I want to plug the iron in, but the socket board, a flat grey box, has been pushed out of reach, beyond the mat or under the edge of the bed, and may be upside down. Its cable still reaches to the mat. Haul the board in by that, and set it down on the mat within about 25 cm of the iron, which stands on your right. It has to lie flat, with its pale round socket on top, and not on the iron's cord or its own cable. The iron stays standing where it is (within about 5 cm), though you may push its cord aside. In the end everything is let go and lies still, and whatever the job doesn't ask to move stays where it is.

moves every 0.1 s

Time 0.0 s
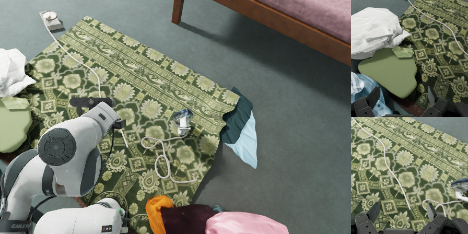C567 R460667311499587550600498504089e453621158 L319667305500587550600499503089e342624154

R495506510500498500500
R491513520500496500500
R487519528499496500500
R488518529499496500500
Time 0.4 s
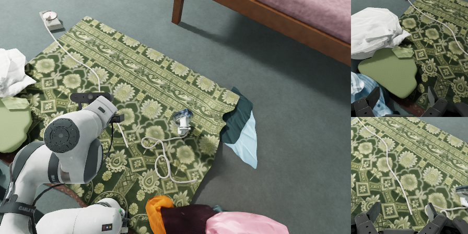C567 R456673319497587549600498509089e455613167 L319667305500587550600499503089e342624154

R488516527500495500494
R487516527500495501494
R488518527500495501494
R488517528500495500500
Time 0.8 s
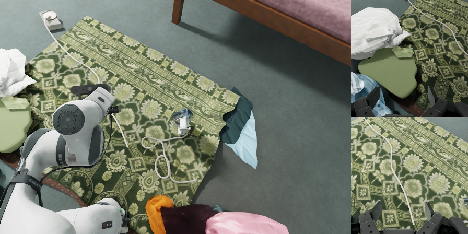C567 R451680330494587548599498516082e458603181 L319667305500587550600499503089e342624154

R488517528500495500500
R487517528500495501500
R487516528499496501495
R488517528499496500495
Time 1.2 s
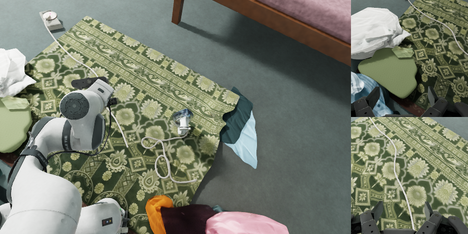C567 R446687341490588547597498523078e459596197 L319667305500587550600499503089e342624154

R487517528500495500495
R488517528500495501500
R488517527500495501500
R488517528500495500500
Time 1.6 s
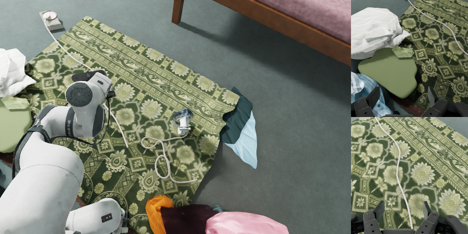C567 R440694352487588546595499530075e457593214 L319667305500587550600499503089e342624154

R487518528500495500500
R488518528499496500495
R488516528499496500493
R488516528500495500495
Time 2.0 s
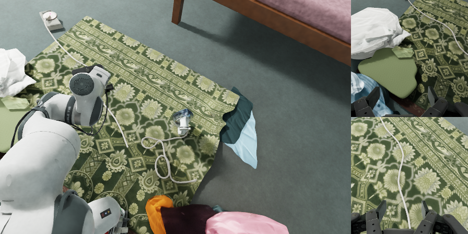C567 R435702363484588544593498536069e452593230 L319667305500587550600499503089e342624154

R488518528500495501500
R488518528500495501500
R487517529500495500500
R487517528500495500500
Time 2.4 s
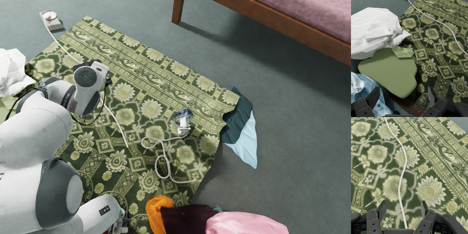C567 R430709375481588543590498543068e444596245 L319667305500587550600499503089e342624154

R487518527499495500494
R488518527499496501494
R488517528500496501493
R488517528500495500500
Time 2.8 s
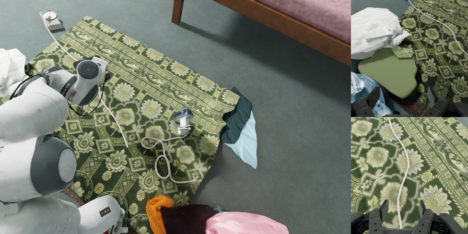C567 R424717385478588541587499549061e436602257 L319667305500587550600499503089e342624154

R487518528499495500500
R487517528499495501500
R488517528500495501500
R488517528500495500500
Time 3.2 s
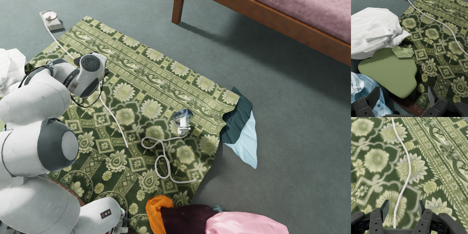C567 R419724397475589539583499555060e433610268 L319667305500587550600499503089e342624154

R487518528500495500494
R487518528500495501494
R488518528499495501493
R487517528499495500500
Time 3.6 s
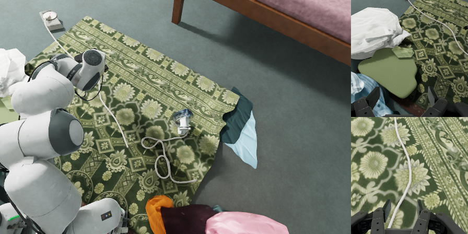C567 R414731408472589536579500561052e431621279 L319667305500587550600499503089e342624154

R486518528500494500500
R488519527500494500500
R489519527499494501494
R488518528499493501494
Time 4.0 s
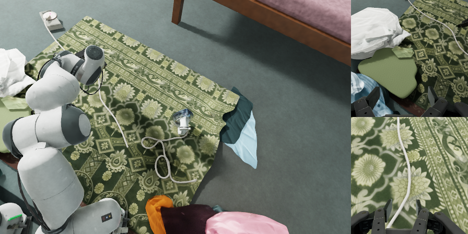C567 R408739418469589533573500568047e430633288 L319667305500587550600499503089e342624154

R487519527499495500495
R488521526
R492512516
R493511513
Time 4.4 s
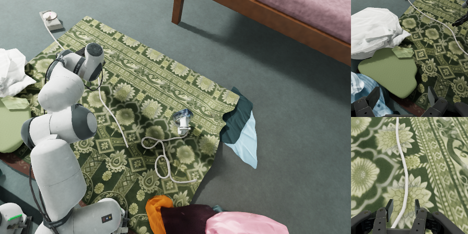C567 R404746427468589532571500570045e429647294 L319667305500587550600499503089e342624154

R495511511
R493515514
R496512509
R497507506500499500495
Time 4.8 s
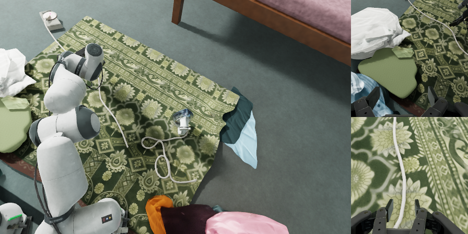C567 R402751431468589532571500570044e429655297 L319667305500587550600499503089e342624154

R498506503500499501495
R497509504
R497510503
R497506504
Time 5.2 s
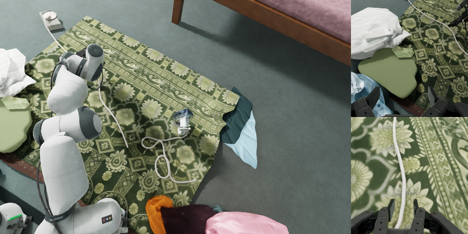C567 R401754432467589532571501571040e430658298 L319667305500587550600499503089e342624154

R497506503
R498507503
R498506502
R499503501
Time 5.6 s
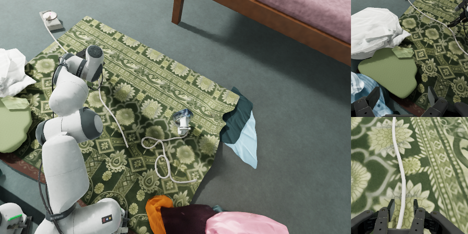C567 R399756433467589532571500571040e430662298 L319667305500587550600499503089e342624154

hold
hold
hold
R499503501
R498505502
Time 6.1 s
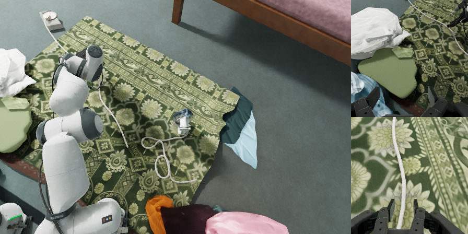C567 R399757433467589532571501571040e430662298 L319667305500587550600499503089e342624154

R498505502
R497505502500501500494
R497504502500501500494
R498504502
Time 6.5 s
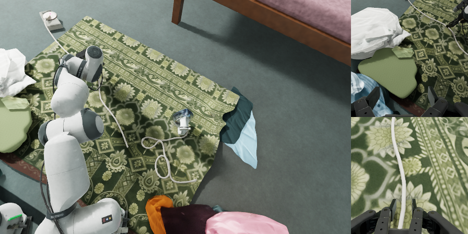C567 R398759434467589532571501570034e430665299 L319667305500587550600499503089e342624154

R498505502
R497505503
R498504502
R498505502500500500495
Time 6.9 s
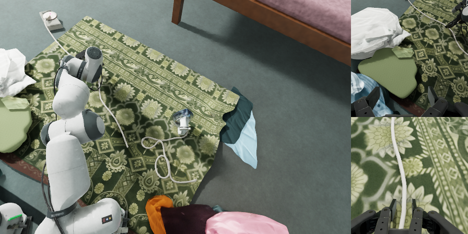C567 R397760434467589532571501570033e430669299 L319667305500587550600499503089e342624154

R498505502500501500495
R498504502
R499505501
R499504501
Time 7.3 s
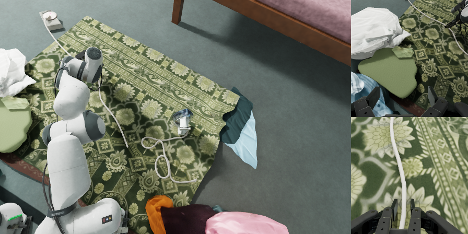C567 R396762435467589532572501570028e430671299 L319667305500587550600499503089e342624154

R500505500
R500500500
R500500500
hold
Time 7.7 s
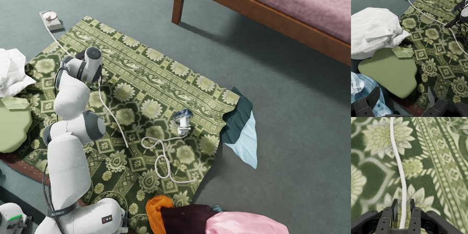C567 R396761435468589532572501570028e430671299 L319667305500587550600499503089e342624154

hold
R501501500500500500472
R501500500500500500472
R500499500500500500475
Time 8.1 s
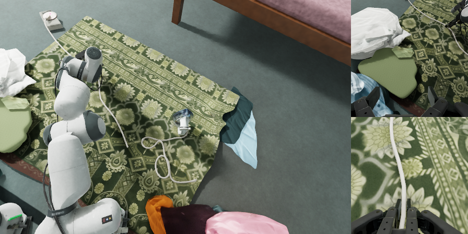C567 R396761435468589532572501570012e430671299 L319667305500587550600499503089e342624154

R499499500500500500485
R499500500500500500492
R500500500500500500492
R500500500500500500492
hold
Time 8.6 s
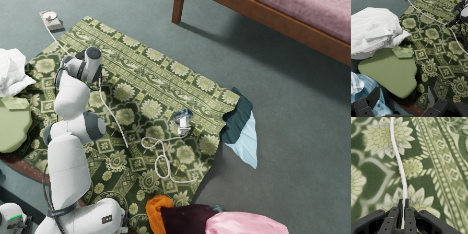C567 R396761435468589532572501570008e430671299 L319667305500587550600499503089e342624154

R503488494499503500492
R507477488498506499492
R509468482497507498492
R508470480497507498492
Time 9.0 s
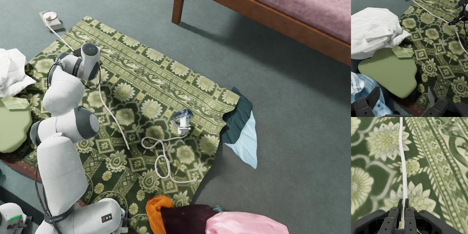C567 R398751431471590532577502563008e427656296 L319667305500587550600499503089e342624154

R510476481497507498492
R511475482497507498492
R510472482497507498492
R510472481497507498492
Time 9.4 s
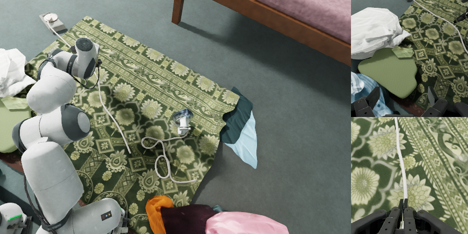C567 R403739425476592532584503555003e425641291 L319667305500587550600499503089e342624154

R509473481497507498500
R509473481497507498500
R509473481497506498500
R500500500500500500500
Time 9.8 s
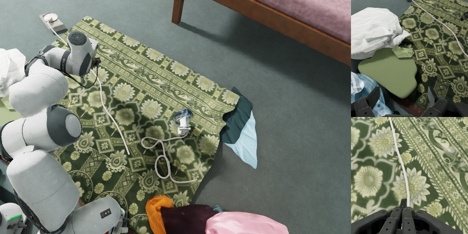C567 R406728418481593530588503547000e424631285 L319667305500587550600499503089e342624154

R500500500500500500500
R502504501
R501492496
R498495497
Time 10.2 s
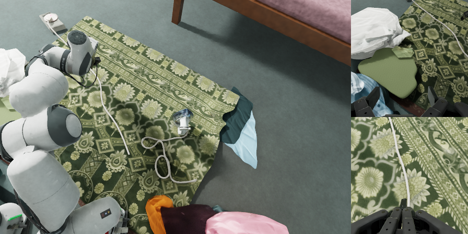C567 R406728419481593530588503547000e424631285 L319667305500587550600499503089e342624154

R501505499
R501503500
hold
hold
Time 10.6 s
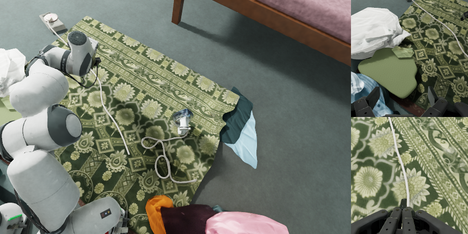C567 R406728419481593531588503547000e424631285 L319667305500587550600499503089e342624154

hold
hold
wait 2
R500513501498498498514
R499526502495496496512
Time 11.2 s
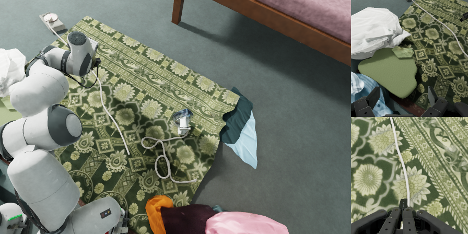C567 R406732418482594528587502549008e424633286 L319667305500587550600499503089e342624154

R499534506494495496522
R499532508494495496513
R500515505497496498512
R498513504497497498516
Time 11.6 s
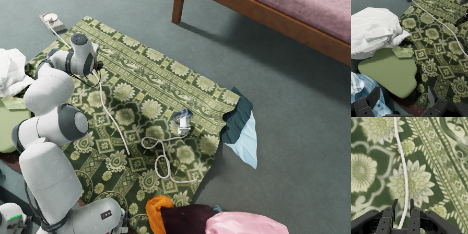C567 R406743420486597520584501554027e424644292 L319667305500587550600499503089e342624154

R498515503497497498512
R499521504496497497509
R500514505
R499507503
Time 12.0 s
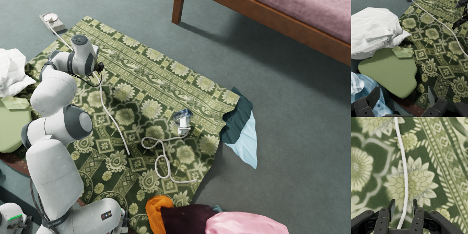C567 R405749420488598516582501557038e425651295 L319667305500587550600499503089e342624154

R498506502
R499510502
R499510503
R499507503
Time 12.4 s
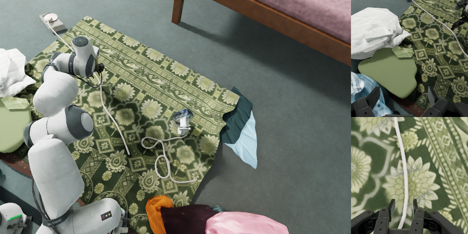C567 R405752421488598516582501557038e425653295 L319667305500587550600499503089e342624154

R498506502
R499507503
R499506503
R500503502
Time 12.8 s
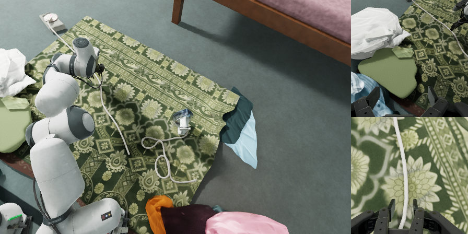C567 R405754421488598516582501557038e425655296 L319667305500587550600499503089e342624154

hold
hold
hold
R499503502500499500500
R498505504501498501500
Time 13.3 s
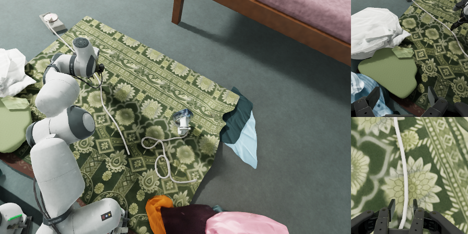C567 R404755422488598516582501557038e425656296 L319667305500587550600499503089e342624154

R498506503
R499505503501499501495
R497505504501499500495
R497505504
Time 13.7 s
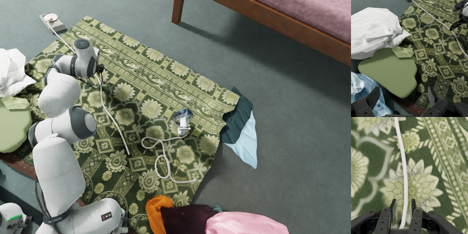C567 R404757423487598517581501558033e426658297 L319667305500587550600499503089e342624154

R498506504500499501500
R499505504
R499504503500499501500
R498505503501499500494
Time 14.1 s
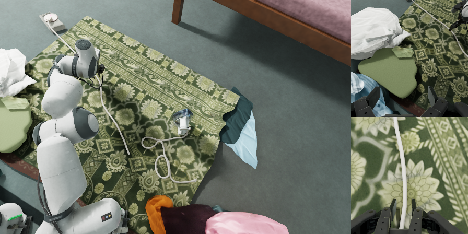C567 R403759424486598517581501559032e426662298 L319667305500587550600499503089e342624154

R497506503501498500494
R498505503
R499506503501499501500
R498505504
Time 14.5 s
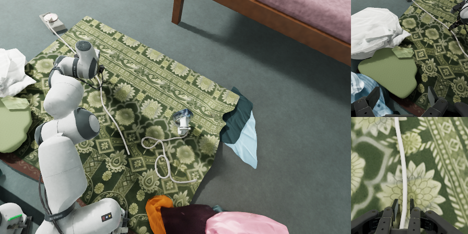C567 R403761425485597518580501560027e427664298 L319667305500587550600499503089e342624154

R498504503
R498505502
R499504501
R499504501
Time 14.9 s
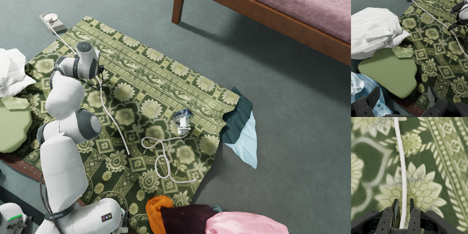C567 R402762426485597519580501561027e427666298 L319667305500587550600499503089e342624154

R500505500
R500506500
R500507500
R500500500
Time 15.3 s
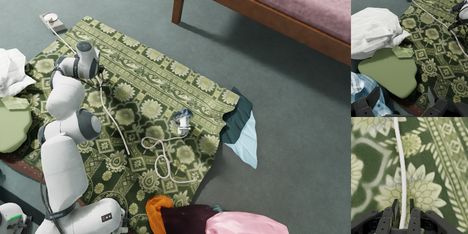C567 R402762426485597519580501561027e427667298 L319667305500587550600499503089e342624154

hold
hold
hold
R500500500500500500474
R500501500500500500474
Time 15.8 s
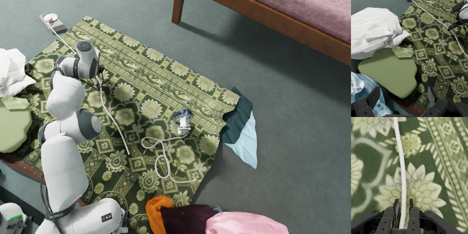C567 R402762426485597519579501561024e427667298 L319667305500587550600499503089e342624154

R500502500500500500477
R499502500500500500487
R499502500500500500492
R499502500500500500492
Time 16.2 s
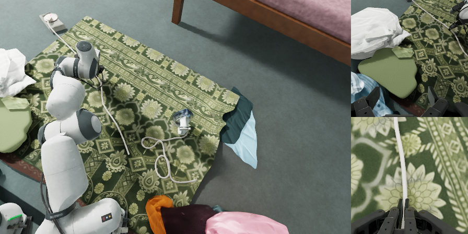C567 R402762426485597519580501561008e427667298 L319667305500587550600499503089e342624154

R500502500500500500492
R499502500
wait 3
R499504501
R499504501
R499503500
R500502500
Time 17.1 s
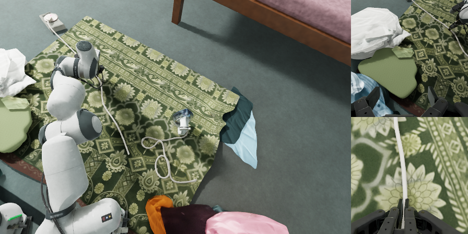C567 R402762426485597518580501561008e428668299 L319667305500587550600499503089e342624154

hold
R500501500
hold
hold
R500500500
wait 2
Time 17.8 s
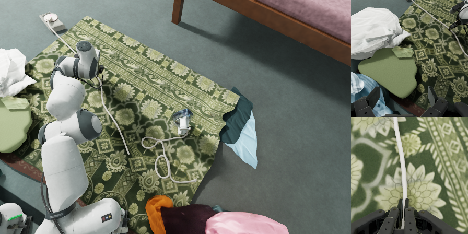C567 R402762426485597519580501561008e427667298 L319667305500587550600499503089e342624154

hold
hold
hold
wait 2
R504488495499502500492
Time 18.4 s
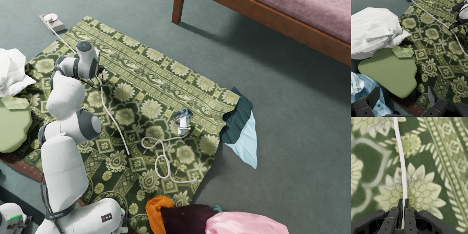C567 R402762426485597519580501560008e427666298 L319667305500587550600499503089e342624154

R508477490498505499492
R511466486497506499492
R511465485497506498492
R512470486497506498492
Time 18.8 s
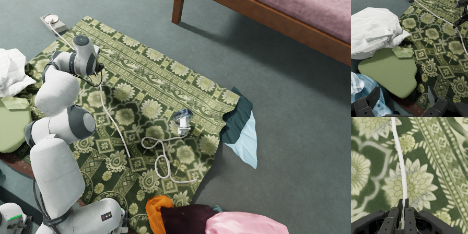C567 R406749421487598517585502553008e426652295 L319667305500587550600499503089e342624154

R512471486497506498492
R512469486497506499492
R512468486497506498492
R512468486497506498492
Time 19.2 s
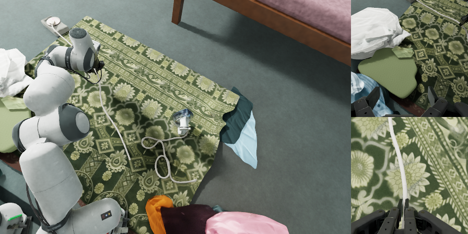C567 R410737416490599514589502546008e426641291 L319667305500587550600499503089e342624154

R511468486497507498492
R512468486498507498492
R513468485497506498492
R512469484497506499492
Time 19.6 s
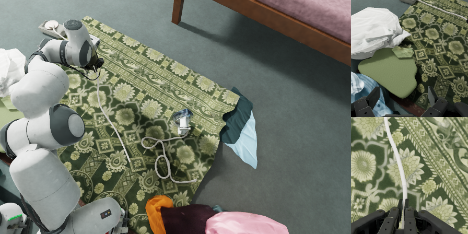C567 R414726411493599512592502538008e426632286 L319667305500587550600499503089e342624154

R513469485497506499492
R516470482496507497492
R514469480496507497492
R512470479496508498493
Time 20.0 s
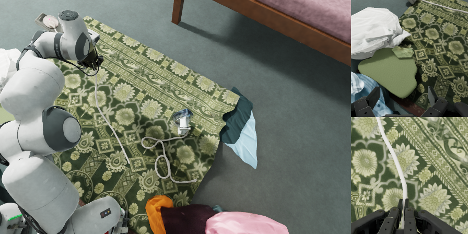C567 R418712405495600508596502528008e427624280 L319667305500587550600499503089e342624154

R514472477496508498492
R515474475497507497493
R512475474497507497493
R509477471498506497492
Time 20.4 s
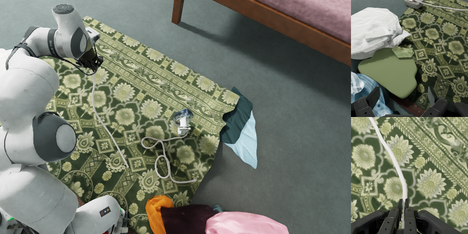C567 R422702395499600504598500518008e429615273 L319667305500587550600499503089e342624154

R510480471498505497492
R509485469499505497493
R507487467499505497492
R506492466500505497493
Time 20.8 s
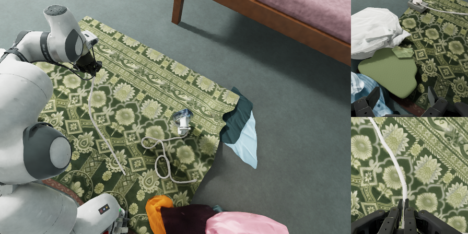C567 R425697383502600502599497512008e431607264 L319667305500587550600499503089e342624154

R505495466500505497493
R505499466500504497493
R505500466499504497493
R504502466499505497493
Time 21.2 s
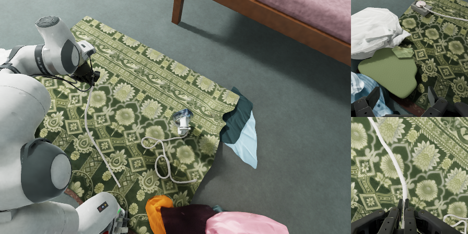C567 R426697367507600501600493506008e436600251 L319667305500587550600499503089e342624154

R504504467499505497493
R503507468500504497492
R503508468500503497493
R503509468499502496493
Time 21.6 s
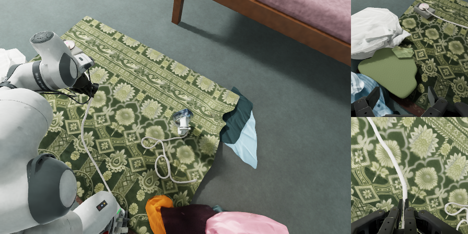C567 R426702353511599499599489501008e442596243 L319667305500587550600499503089e342624154

R503510469499501496493
R502512471499501495493
R502513471500501496493
R502514471499501496493
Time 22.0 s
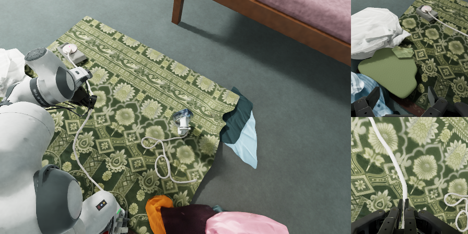C567 R426708340517599497599483501008e446594237 L319667305500587550600499503089e342624154

R502515472499501496493
R502517473499501495493
R500517474500501496492
R500517473500501496493
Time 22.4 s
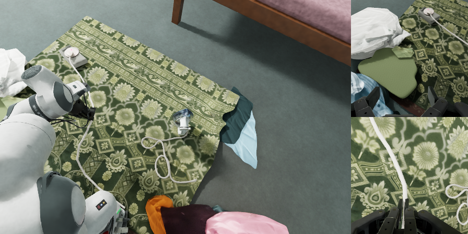C567 R426716328522597495597478501008e448593233 L319667305500587550600499503089e342624154

R501516474499501496492
R501517474499501496493
R501517475499501496493
R501517473500501496493
